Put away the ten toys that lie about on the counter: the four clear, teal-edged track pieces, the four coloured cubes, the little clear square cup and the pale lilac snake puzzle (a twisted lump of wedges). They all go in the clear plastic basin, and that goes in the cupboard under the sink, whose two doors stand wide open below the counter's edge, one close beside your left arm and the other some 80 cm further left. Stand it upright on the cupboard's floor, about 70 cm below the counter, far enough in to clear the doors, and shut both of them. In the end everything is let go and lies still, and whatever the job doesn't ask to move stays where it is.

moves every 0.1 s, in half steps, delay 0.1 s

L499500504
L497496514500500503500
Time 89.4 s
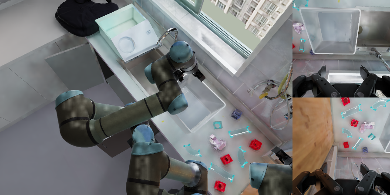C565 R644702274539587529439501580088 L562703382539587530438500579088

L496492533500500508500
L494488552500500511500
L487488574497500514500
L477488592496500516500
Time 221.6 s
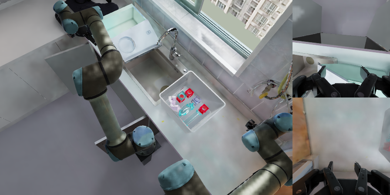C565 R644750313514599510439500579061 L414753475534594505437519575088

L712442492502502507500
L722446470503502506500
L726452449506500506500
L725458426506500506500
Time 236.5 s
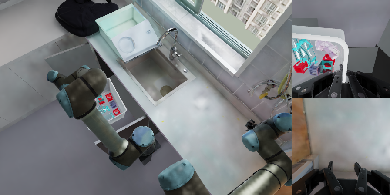C565 R644750313514599510439500579061 L388822412540591512447513584005

L500520508500498500496
L503522508
L503530511
L503532511500498500496
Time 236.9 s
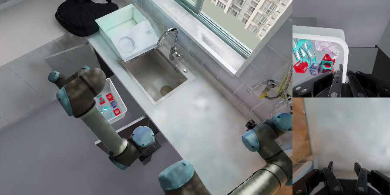C565 R644750313514599510439500579061 L388826413540591512446512584005

L503532511
L503530511
L504530513
L502530513
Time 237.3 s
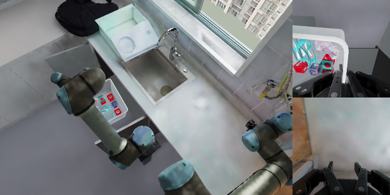C565 R644750313514599510439500579061 L389832415540591512446512583005

L502522510501498499496
L502522507
L503522508
L504532510
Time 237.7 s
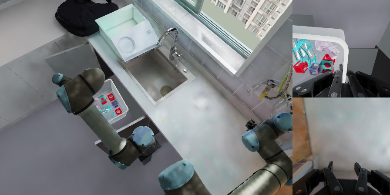C565 R644750313514599510439500579061 L389837417540591513445512583005

L503530514500498500496
L503532511
L503530511
L503530511
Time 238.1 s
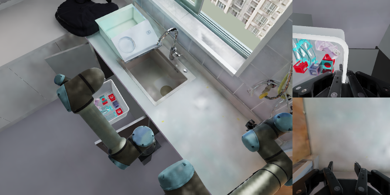C565 R644750313514599510439500579061 L389842419540591513445512582005

L503530514500498500496
L502520510
L503520508
L503522508
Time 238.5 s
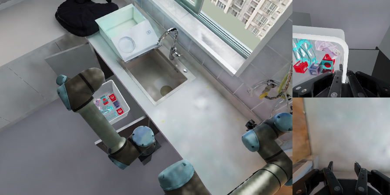C565 R644750313514599510439500579061 L390846421540591514444512582005

L503532511500498500496
L504532513
L504530513
L504530513
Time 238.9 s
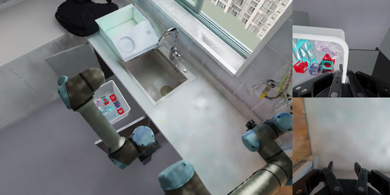C565 R644750313514599510439500579061 L390852422540591514443512581005

L503530511500498500496
L503532511
L503520508
L502520510
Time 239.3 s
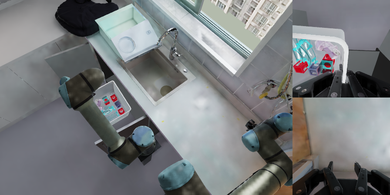C565 R644750313514599510439500579061 L391857424540591514443512581005

L503522511500498500496
L504530513
L506530511
L503530511500498500496
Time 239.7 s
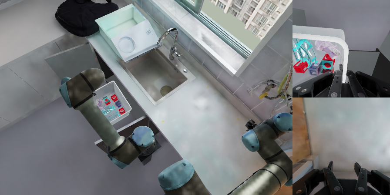C565 R644750313514599510439500579061 L391861426539591514442512581005

L504532513
L504532513
L504530513501498499496
L503520508
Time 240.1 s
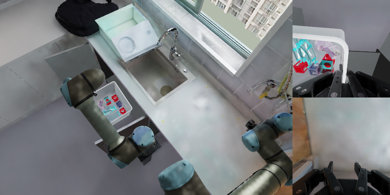C565 R644750313514599510439500579061 L392867428539591515441512580005

L503520508
L503524508
L504530513500498500496
L504530513
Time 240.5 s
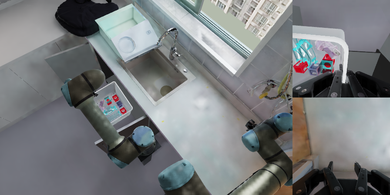C565 R644750313514599510439500579061 L392872430539591516441512580005

L504530513
L504530513
L504530513500498500496
L504530513
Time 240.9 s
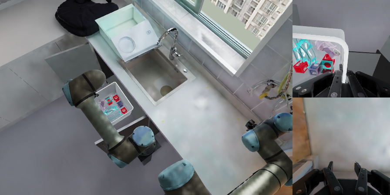C565 R644750313514599510439500579061 L393878432539591516440512579005

L503520508
L504520510
L504522510500498500496
L506530514
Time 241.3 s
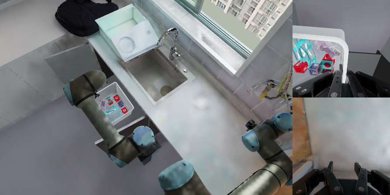C565 R644750313514599510439500579061 L393882434539591516439512579005

L504530513499496499496
L504530513
L504530513
L507532513
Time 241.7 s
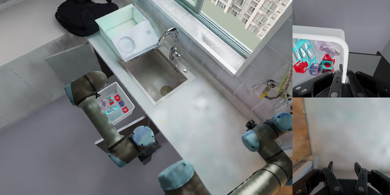C565 R644750313514599510439500579061 L393887436539591516438513577005

L506530514500498500496
L504520510
L503520508
L504522510
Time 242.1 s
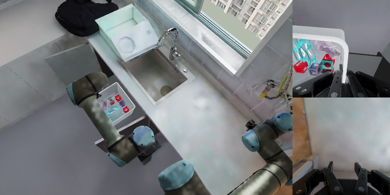C565 R644750313514599510439500579061 L394892438539591516437513577005

L507530513501498499496
L506530514
L506530514
L506530514500498500496
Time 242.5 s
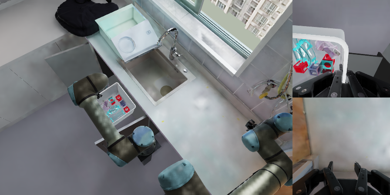C565 R644750313514599510439500579061 L395897440539591517437513577005

L506530514
L506530514
L504520510
L504520510500498500496
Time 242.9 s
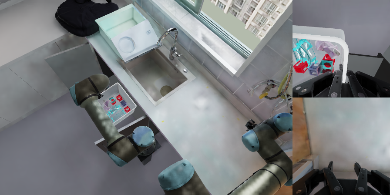C565 R644750313514599510439500579061 L396902442539591517436513576005

L506522511
L507528515500496500496
L509528514
L506528514
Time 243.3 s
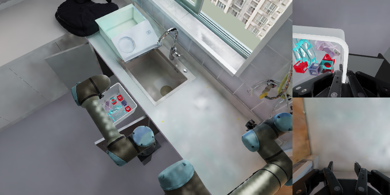C565 R644750313514599510439500579061 L397906444538591518435513575005

L506530514
L507530515500498500496
L509530514
L507520510
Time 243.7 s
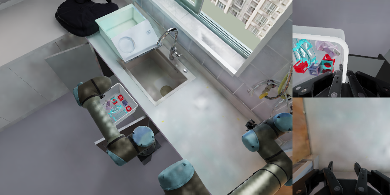C565 R644750313514599510439500579061 L398912447538591518435512575005

L504518510500498500496
L506520511
L507528515500496500496
L509528517
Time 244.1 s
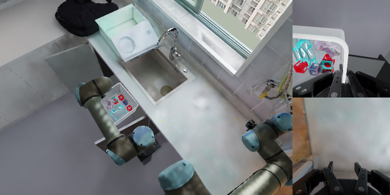C565 R644750313514599510439500579061 L398916448538591518434512574005

L509528517
L509528517501498499496
L509530514
L510528515500496500496
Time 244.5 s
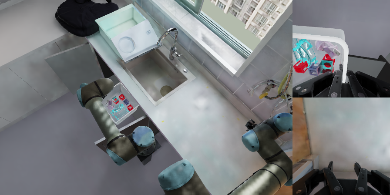C565 R644750313514599510439500579061 L400921451537591519433512573005

L506518511
L509518511
L507520513
L512526517500498500496
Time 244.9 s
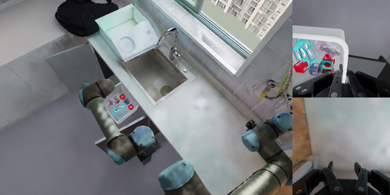C565 R644750313514599510439500579061 L401925454537591520432512572005

L510526518500496500496
L513526518
L512526520501496499496
L512526517
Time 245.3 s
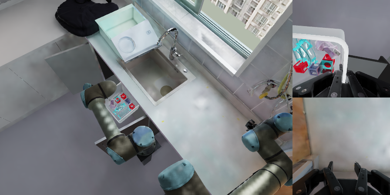C565 R644750313514599510439500579061 L403930457536591520430512571005

L510526518
L507516513
L510516513500498500496
L511518514499496499496
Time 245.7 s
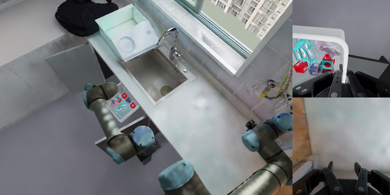C565 R644750313514599510439500579061 L404933459537591521430512570005

L514524520
L513524521500496500496
L514524520
L513524521500496500496
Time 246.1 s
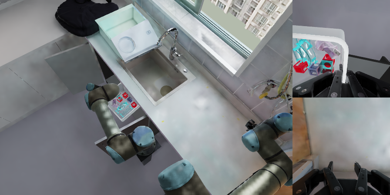C565 R644750313514599510439500579061 L406937463536591522428512568005

L514522520
L516524518500496500496
L510516513
L509516514
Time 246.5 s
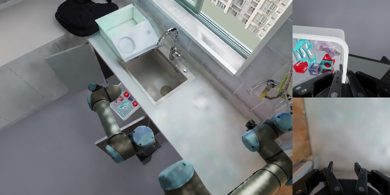C565 R644750313514599510439500579061 L409942466536591522427512567005

L510516515500498500496
L514524520499496499496
L513524518
L513522518500496500496
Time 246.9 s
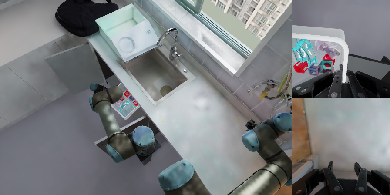C565 R644750313514599510439500579061 L410945469535591523426512566005

L513518515
L511516514
L509514514500498500496
L509514511
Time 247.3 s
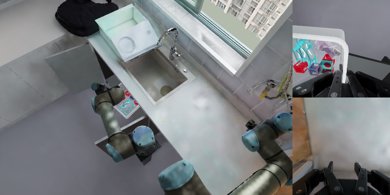C565 R644750313514599510439500579061 L412948472535591524425512565005

L507514510
L506510508
L507510507
L509508506
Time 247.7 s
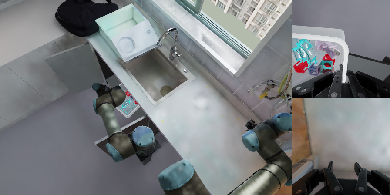C565 R644750313514599510439500579061 L413951474534591524424512564005

L507510504
L506510503
L503506503
L503506500
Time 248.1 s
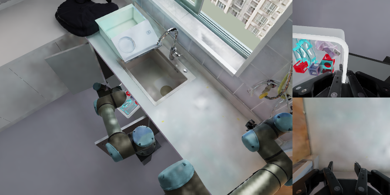C565 R644750313514599510439500579061 L414952474534591524424512564005

L501506501
L501506501
L501504501499498499530
L503502500499498499530
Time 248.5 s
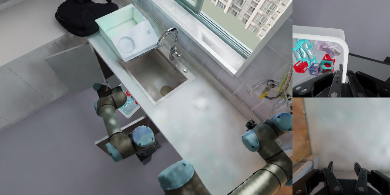C565 R644750313514599510439500579061 L414953474534591524424512564005

L501500501500498500530
L501502499500500500517
hold
hold
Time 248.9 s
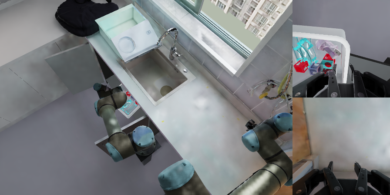C565 R644750313514599510439500579061 L415954475535591524424512563035

L501502496
L501502496
hold
L497498503
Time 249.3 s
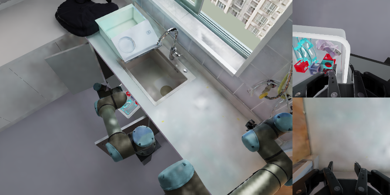C565 R644750313514599510439500579061 L415954474535591524424513563035

L497498503
L497498503
L501498499
L501494499
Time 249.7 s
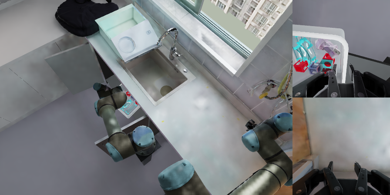C565 R644750313514599510439500579061 L414953475535591524424512563035

L501486499
L499476504
L499480504
L499488504
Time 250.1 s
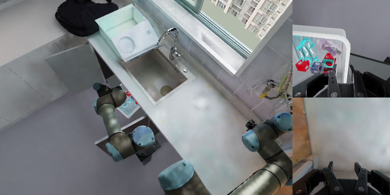C565 R644750313514599510439500579061 L415951474535591523424513563035

L499496504
L499496504
L499496504
hold
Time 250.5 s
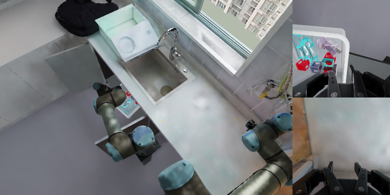C565 R644750313514599510439500579061 L415951474535591524424513563035

hold
L499498504
L499498504
L487492493500502497500
L464480462501506490500
L428458430504510479500
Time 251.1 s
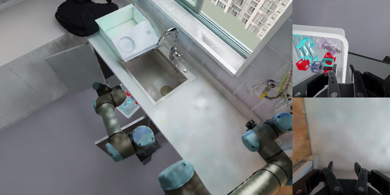C565 R644750313514599510439500579061 L413950473536590523424513564035

L403434411510512473500
L396424404512510470500
L410426415514508474500
L438446440511504483500
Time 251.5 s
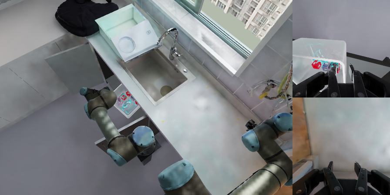C565 R644750313514599510439500579061 L395938456554580526432522570035

L471472472506502491500
L491490494
L497496503
L503502497
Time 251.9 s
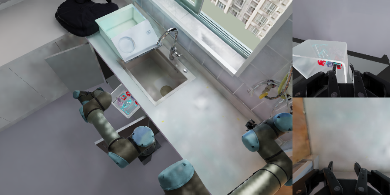C565 R644750313514599510439500579061 L391934452557578528434523571035

L503502497
hold
hold
hold
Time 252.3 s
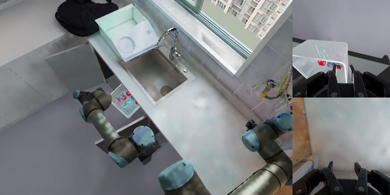C565 R644750313514599510439500579061 L392934452557578527434523571035

L549548461506504491500
L646626382511510474500
L636616389510510476500
L627598392508508477500
L552538456504502490500
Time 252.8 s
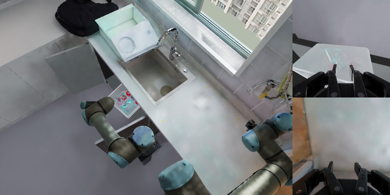C565 R644750313514599510439500579061 L411950436567568529441526576035

L541532464501502493500
hold
L501504499
L503502497
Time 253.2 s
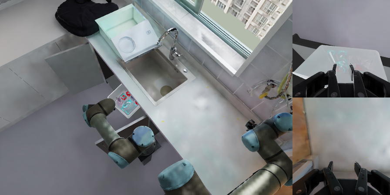C565 R644750313514599510439500579061 L416954432569566529442528577035

L503502497
L504502496
hold
L510502507500500500540
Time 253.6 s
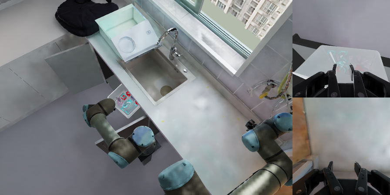C565 R644750313514599510439500579061 L417954432570566528442528577035

L517502517500500500540
L527504521500500500540
L528508517500500500536
L528508517500500500523
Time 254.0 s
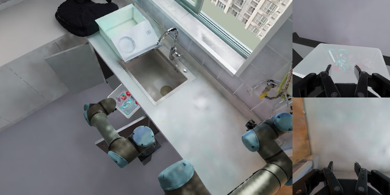C565 R644750313514599510439500579061 L419954435569566529442527577068

L528508517500500500510
L526506517
L527506515
L527506515
